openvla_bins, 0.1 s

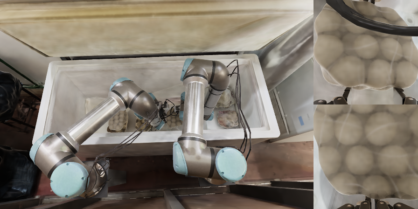R 240 104 1494, 13 52 84, -2 -85 53, 7. L 72 118 1509, 41 55 72, -2 80 -60, 68. Camera 1529, -1 -36 -93

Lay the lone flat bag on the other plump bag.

128 128 128 128 128 128 21 128 128 128 128 128 128 197
